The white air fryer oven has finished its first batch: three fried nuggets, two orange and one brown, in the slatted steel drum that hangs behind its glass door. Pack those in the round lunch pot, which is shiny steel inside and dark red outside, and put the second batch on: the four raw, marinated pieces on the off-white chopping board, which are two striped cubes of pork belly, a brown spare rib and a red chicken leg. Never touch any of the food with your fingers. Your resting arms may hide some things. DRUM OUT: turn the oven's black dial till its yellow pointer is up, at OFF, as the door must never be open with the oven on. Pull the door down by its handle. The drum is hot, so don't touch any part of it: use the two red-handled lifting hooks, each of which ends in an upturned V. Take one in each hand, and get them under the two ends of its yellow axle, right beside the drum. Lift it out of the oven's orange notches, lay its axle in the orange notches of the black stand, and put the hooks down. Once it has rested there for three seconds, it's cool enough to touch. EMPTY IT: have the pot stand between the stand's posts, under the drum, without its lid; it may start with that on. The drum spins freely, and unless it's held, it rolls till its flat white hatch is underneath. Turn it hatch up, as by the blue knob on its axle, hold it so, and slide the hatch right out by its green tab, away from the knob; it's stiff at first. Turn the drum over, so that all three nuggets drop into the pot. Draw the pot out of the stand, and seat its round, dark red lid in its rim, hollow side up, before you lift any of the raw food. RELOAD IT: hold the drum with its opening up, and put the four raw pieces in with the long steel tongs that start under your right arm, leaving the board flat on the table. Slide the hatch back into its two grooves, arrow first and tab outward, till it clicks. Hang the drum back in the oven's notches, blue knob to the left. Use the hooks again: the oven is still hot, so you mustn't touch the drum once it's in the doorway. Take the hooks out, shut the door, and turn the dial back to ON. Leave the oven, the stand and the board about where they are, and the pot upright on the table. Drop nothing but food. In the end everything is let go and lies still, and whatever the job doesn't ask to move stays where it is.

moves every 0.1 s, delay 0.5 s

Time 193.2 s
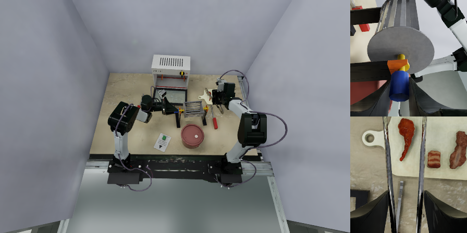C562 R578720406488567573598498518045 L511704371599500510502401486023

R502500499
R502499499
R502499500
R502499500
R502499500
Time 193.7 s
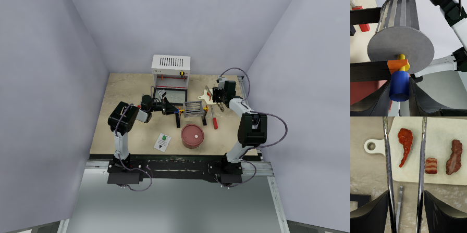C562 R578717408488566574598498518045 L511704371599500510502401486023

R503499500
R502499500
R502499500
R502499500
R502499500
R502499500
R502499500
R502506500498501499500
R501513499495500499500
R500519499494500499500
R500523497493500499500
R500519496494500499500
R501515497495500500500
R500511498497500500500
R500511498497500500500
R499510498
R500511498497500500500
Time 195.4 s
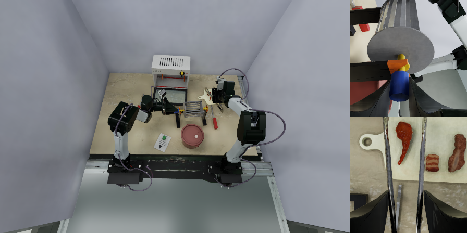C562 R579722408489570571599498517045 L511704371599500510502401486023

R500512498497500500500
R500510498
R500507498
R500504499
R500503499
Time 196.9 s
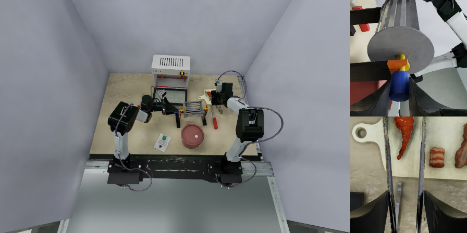C562 R579727407489574567599499517045 L511704371599500510502401486023

R500501499500500500460
R500501499500500500468
R499501499500500500470
R499501499500500500470
R500501499500500500470
hold
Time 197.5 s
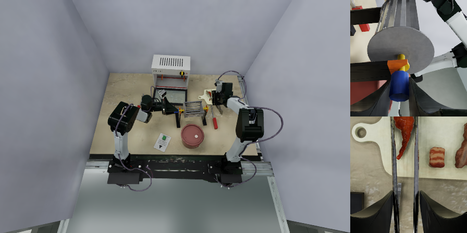C562 R579728407489574566599499517032 L511704371599500510502401486023

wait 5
R500488499
R500475499
R498460497501497500490
R497447495502495500490
R494434490507489500490
R491427485510482500490
R488429479512477500490
R484433478512473500490
R484437477512472500490
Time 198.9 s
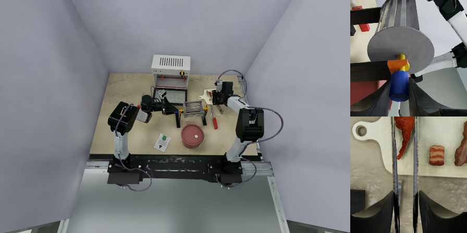C562 R579725406489576565599500517031 L511704371599500510502401486023

R482438477512471500490
R481440475512470500490
R480440474513470500490
R480446473513470500490
R480453471513470500490
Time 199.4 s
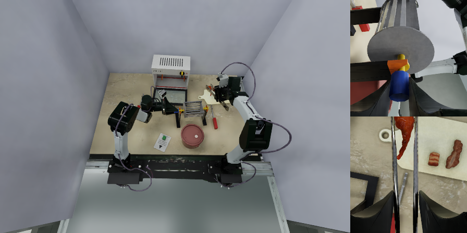C562 R576704401478568569594497534031 L511704371599500510502401486023

R479462471513469500490
R479468470513469501490
R479474470514469501490
R478477470514469501490
R478482469515469502490
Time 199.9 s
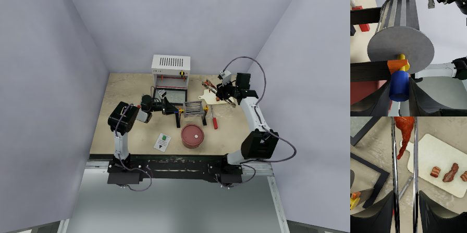C562 R571686395458560568581490559031 L511704371599500510502401486023

R477489468514469502490
R478496467513469503490
R478501465512469503490
R477504464511469503490
R477504463511469503490
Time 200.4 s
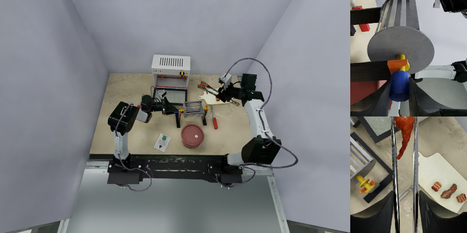C562 R567679387439552560560481578031 L511704371599500510502401486023

R478509467509474500490
R481515471505480498490
R484518476502486497490
R486512480501490498490
R489510484500494497490
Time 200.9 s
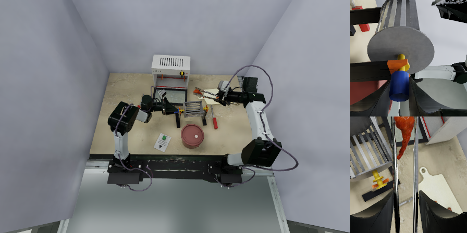C562 R562679380424546545533467589031 L511704371599500510502401486023

R492509486499497497490
R494509488499498496490
R495508491499499496490
R495508493499500496490
R495508493499500497490
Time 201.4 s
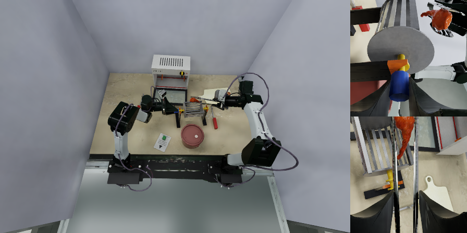C562 R558685375420548535516460590031 L511704371599500510502401486023

R495507492499500498490
R496503492
R495500493
R495498492
R494498492
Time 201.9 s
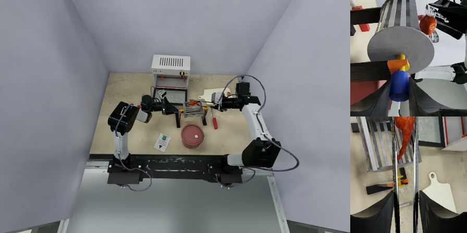C562 R558689373423554535513460591031 L511704371599500510502401486023

R494498491
R494498491499498502490
R494498491499498502490
R494498491499498502490
R493498491498498503490
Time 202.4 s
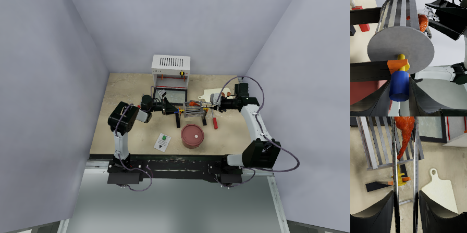C562 R558690374426557536513459591031 L511704371599500510502401486023

R493498491498498503490
R494498492498498503490
R495499492498498503490
R495499492499498503490
R495499492498498503490
R495499492498498503490
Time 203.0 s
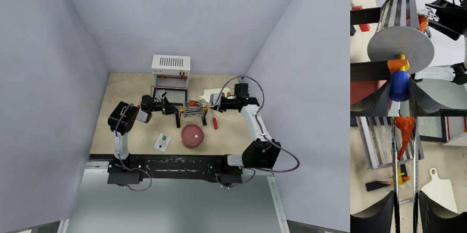C562 R558690373426557536513459590031 L511704371599500510502401486023

R495498493499498503490
R495498493499498503490
R495498493499498503490
R495498493499498503490
R495498493499498503490
R495498494499498502490
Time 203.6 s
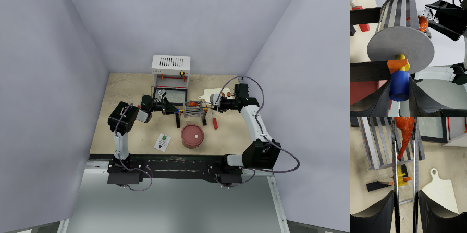C562 R558690373426557536513459591031 L511704371599500510502401486023

R495498495499498502490
R495499496498499502490
R496500496
R497499496
R497499497
R497499497
R497499497499499502515
R497500497499499502515
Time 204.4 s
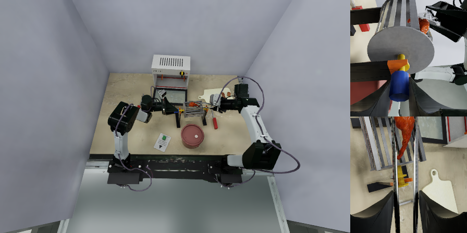C562 R557690372426556536512459590031 L511704371599500510502401486023

R497500497499499502514
R498500497
R498500498
R498500498
R498500498
R498500498
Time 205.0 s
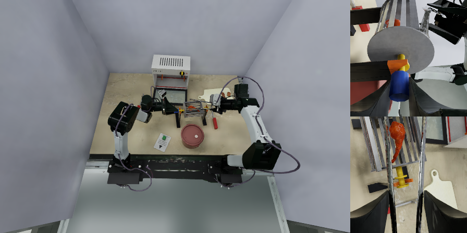C562 R557690372425556535513459591045 L511704371599500510502401486023

R498500498
R499486499500496508500
R501472499501494515500
R504467512499499517500
R506465528498506516500
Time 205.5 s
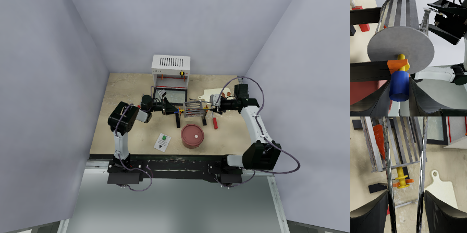C562 R557690372425556535513460591046 L511704371599500510502401486023

R507479536495513511500
R511491539493519508500
R521502537492523504500
R530510535492526502500
R537521531490528500500
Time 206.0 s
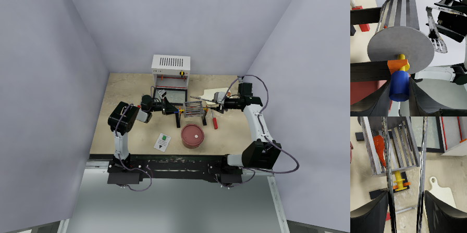C562 R558684373419547535516462591046 L511704371599500510502401486023

R542528528489530499500
R543529527489531498500
R543527527490531497500
R544526527491531497500
R545527527491531497500
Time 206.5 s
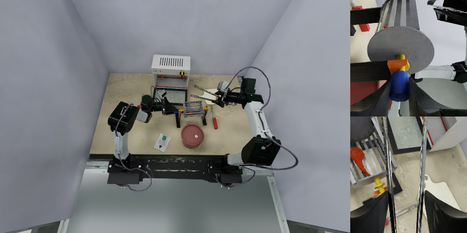C562 R561682382422542546537472588046 L511704371599500510502401486023

R547528527491531497500
R548528526491531497500
R548528526491531497500
R548527524491532497500
R548527524491532497500
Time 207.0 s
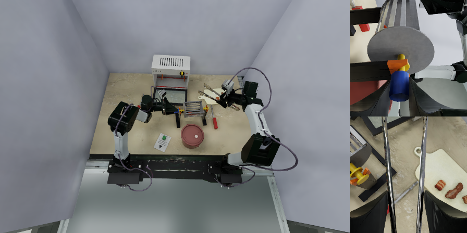C562 R573691387439550562563484576046 L511704371599500510502401486023

R549527523491532497500
R549525522492531496500
R546520521494529496500
R542511521496525495500
R535506520500520495495
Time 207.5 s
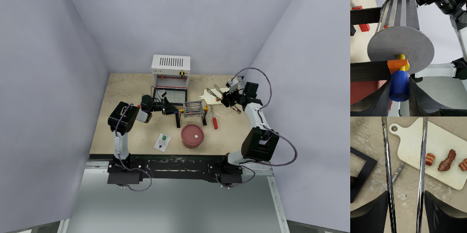C562 R586701393460559570584493554046 L511704371599500510502401486023

R531503520502515494495
R526501519503512494500
R524502517503510495500
R522503516503509495500
R522502515503509495500
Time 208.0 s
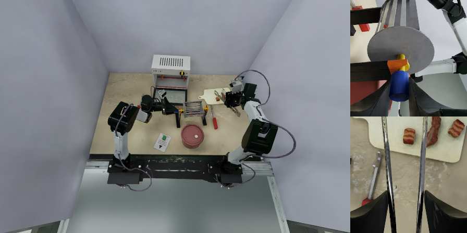C562 R596713395479570569596500529046 L511704371599500510502401486023

R521503515503509495500
R521505513502508495500
R520504512502507495500
R518502510502506495500
R517500510502506495500
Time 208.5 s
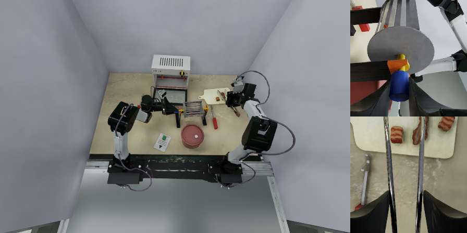C562 R600716397485571569598500521043 L511704371599500510502401486023

R516499510502506495500
R516499509502505495500
R516499509502505495500
R515499509502505495500
R516499509502505495500
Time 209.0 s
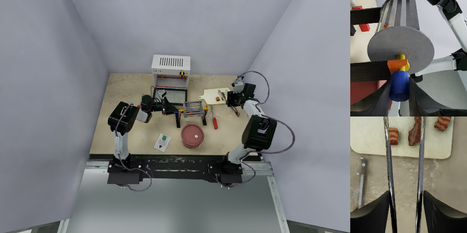C562 R601717398487571569598500518043 L511704371599500510502401486023

R515499509502505495500
R515499509502505495500
R515499509502505495500
R515499509502504495500
R515499509502504495500
R514498509502504496500
R513497509503503496500
R512496509503503496500
R512496509503503496500
R511497508502503496500
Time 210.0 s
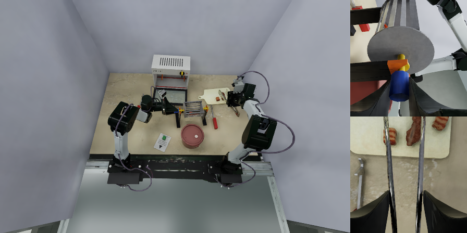C562 R602717399489571569599500517043 L511704371599500510502401486023

R511497507502503496500
R511497507502503496500
R510497507502503496500
R510497507502503497500
R510497507502503497500
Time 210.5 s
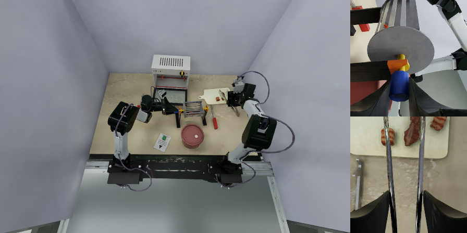C562 R602718399490571570599499516043 L511704371599500510502401486023

R510497507502503497500
R510497508502503497500
R509504507501502497500
R509511507500502498500
R509517506499502498500
R509519505498502498500
R509516503498502498500
R509514502498502498500
R509513502498502498500
R509513502498502498500
R508512502498502498500
R508512501498502498500
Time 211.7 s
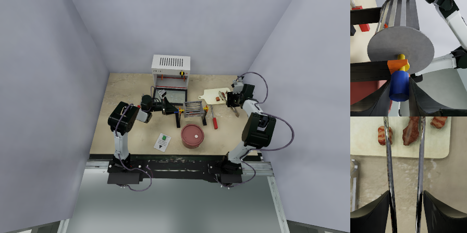C562 R603722400490573568599500516043 L511704371599500510502401486023

R508512501498502498500
R508510502499502498500
R508508502499502498500
R508506502500502498500
R508505502500502498500
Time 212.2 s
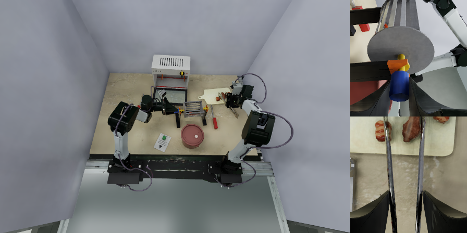C562 R603725399489575566599501516043 L511704371599500510502401486023

R508505502500502498500
R508505501500502498500
R508505501500502498500
R508505501500502498500
R508505501500502498500
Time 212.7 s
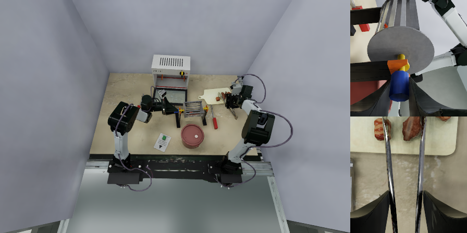C562 R603727399489575565599501515043 L511704371599500510502401486023

R507505501500502498500
R507505501
R505504501
R504502501
R504502501
R503502500
R503502500
R503502500
R503501500
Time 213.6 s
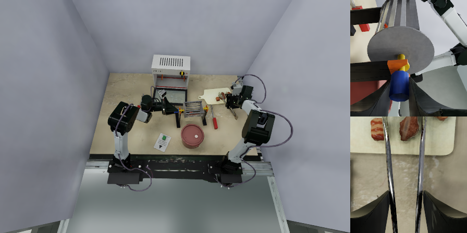C562 R604728400489575565599501515043 L511704371599500510502401486023

R503501500
R503501500
R503501500
R503501500
R503501500
R503501501
R502501501
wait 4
R500500501500500499460
R500500501500500499460
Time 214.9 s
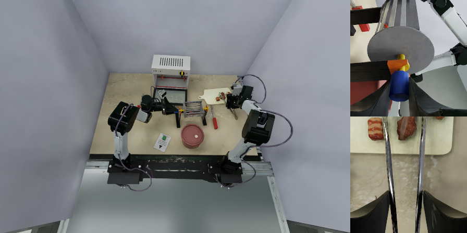C562 R604728399491575565599500514043 L511704371599500510502401486023

R500499501500500500471
R499501498499499500487
R498501498499499500487
R498500498499499500487
R498500498
R498500498
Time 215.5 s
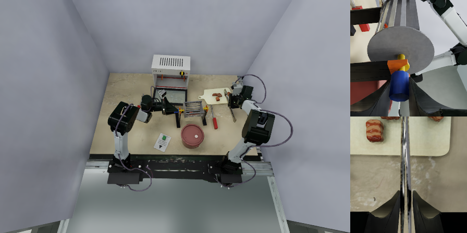C562 R605728400492575566599499513014 L511704371599500510502401486023

R498500498
R498500498
R498500498
R498500498
R499500498
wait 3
R499500499500500500528
R499500500500500500528
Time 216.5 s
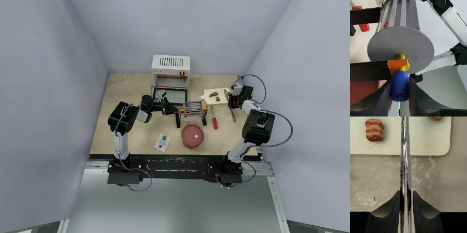C562 R605728400492575566599499513014 L511704371599500510502401486023

R500500500500500500525
hold
hold
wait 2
R500489500
R500479500
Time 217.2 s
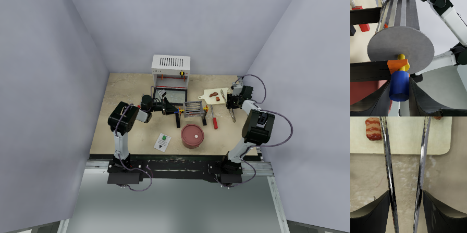C562 R605728400491575565599500513042 L511704371599500510502401486023

R501469499
R504458502502499499500
R517451497504493498500
R528450490505488498500
R530459486504487499500
R522469486504487500500
R508476490503487501500
